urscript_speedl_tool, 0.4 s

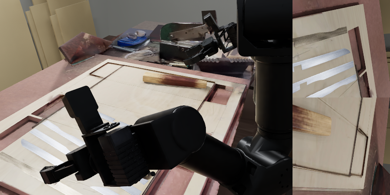R 162 479 1213, -83 53 17, 19 -2 98, 103. L -178 446 508, -56 58 59, 72 0 69, 103. Camera 589, 0 48 88, 100 0 0

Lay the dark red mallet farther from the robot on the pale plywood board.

speedl(in_tool([-0.027, -0.104, 0.051, -0.16, -0.08, 0.13]), a=5) # right
rq_move(0) # right
speedl(in_tool([0.000, 0.000, 0.000, 0.00, 0.00, 0.00]), a=5) # left
rq_move(0) # left
